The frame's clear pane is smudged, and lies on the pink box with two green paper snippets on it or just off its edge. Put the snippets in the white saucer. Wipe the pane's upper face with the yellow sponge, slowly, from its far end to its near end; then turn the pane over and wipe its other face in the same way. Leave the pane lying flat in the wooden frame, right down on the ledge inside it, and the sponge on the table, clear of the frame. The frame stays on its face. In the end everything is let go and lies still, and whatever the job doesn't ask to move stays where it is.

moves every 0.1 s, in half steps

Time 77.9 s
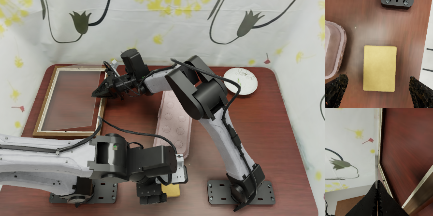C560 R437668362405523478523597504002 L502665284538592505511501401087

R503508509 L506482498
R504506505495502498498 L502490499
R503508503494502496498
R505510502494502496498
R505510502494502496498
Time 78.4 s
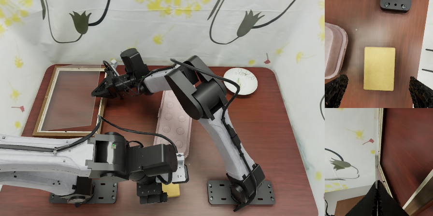C560 R437668362405523478522597504002 L503662283539592505511500401087

R505510502494502496498
R502508499494500496498
R502508499494500496498
R502508499
R504506499
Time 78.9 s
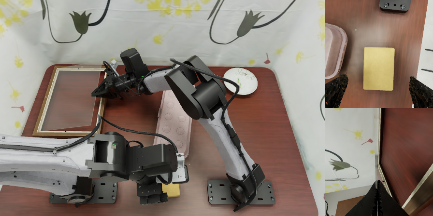C560 R437668362405523478523597503002 L503662283539592504510500401087

R502504499
R502504499
R502504499
R502504499
R502504499
R502504499
R502504499
R502504499
R502504499
R502504499
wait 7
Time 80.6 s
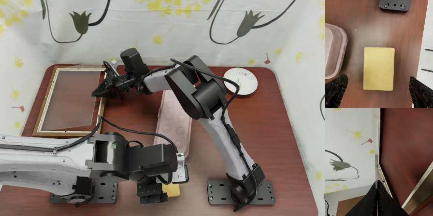C560 R437668363406524477524597502002 L503662283539592504510500401087

R499502498500500496526
R499502498500500489526
R497500499501500485517
R492492503504500482500
R492492503507502478500
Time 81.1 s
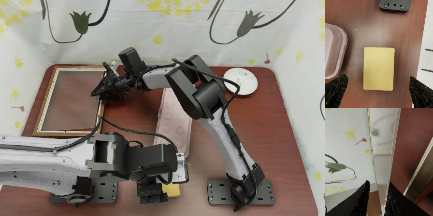C560 R438671362408530475531595499026 L503662283539592504510500401087

R494496502508502476500
R498502501506502475500
R495500498505500473500
R494502496505500473500
R493508492504500471500
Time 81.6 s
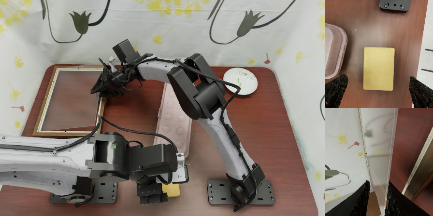C560 R438670365414545477546589500026 L503662283539592504510500401087

R497514491504500471500
R497516491503500469500
R497514491503500469500
R499512492504498471500
R498510490504498475500
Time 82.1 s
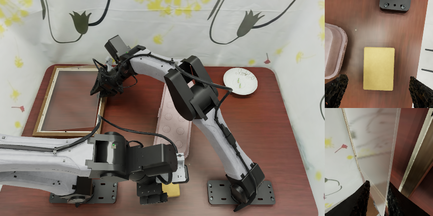C560 R437673365423559476561580500026 L503662283539592504510500401087

R500508489502498478500
R498506490503500484500
R494502489503500490500
R490498491504500494500
R485494495
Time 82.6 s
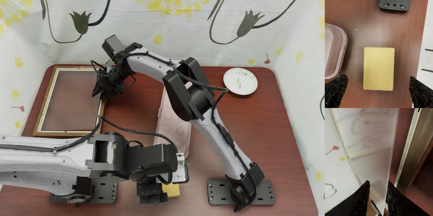C560 R438675364428565476567574499026 L503662283539592504510500401087

R483492495
R485492495
R490490495
R492488496
R499488496
R508486497
R514486497
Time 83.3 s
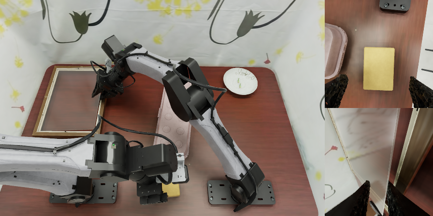C560 R439676364429566475568573500026 L503662283539592504510500401087

R520482497
R530466500508500504500
R544456505509504501500
R564442512514510497500
R573430520519514495500
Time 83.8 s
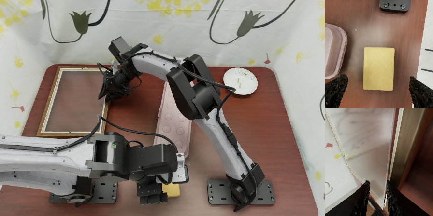C560 R444676362430566475569573499026 L503662283539592504510500401087

R579418524526516495500
R574406528531516497500
R551416522530512500500
R530430519526508501500
R516448513522506501500
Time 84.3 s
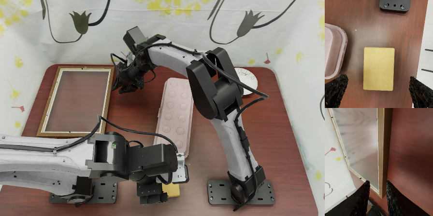C560 R459668366432572486573569498026 L503662283539592504510500401087

R514458510520504501500
R511460507518504502500
R507452508517504505500
R502448512517504506500
R500448513517502506500
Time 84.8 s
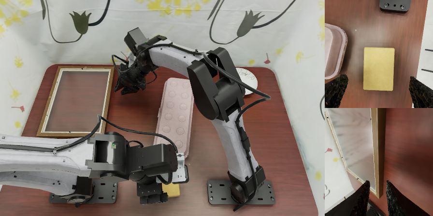C560 R460669365433573487574567498026 L503662283539592504510500401087

R500450511517502506500
R500450511517502506500
R499454509515502507500
R497464510513502506500
R496482508508502504500
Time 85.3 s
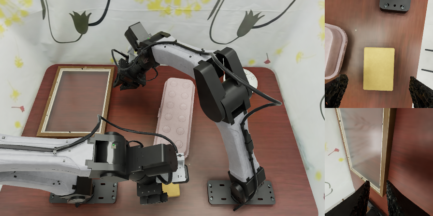C560 R460662367431572493572569502026 L503662283539592504510500401087

R497498503
R500508500
R499506498
R499506498
R499504498
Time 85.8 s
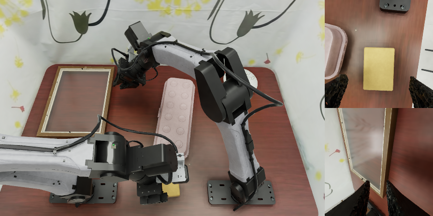C560 R460662367431572494572569503026 L503662283539592504510500401087

R499504498
R499504498
R499504498
R499504498
hold
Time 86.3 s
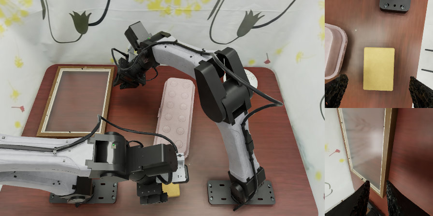C560 R460662367431572494572569503026 L503662283539592504510500401087

hold
hold
hold
hold
hold
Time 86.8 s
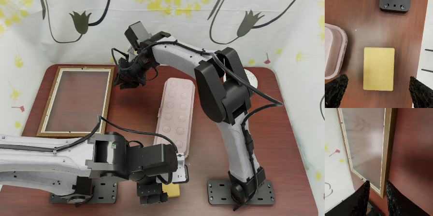C560 R460662367431572494572569502026 L503662283539592504510500401087

done
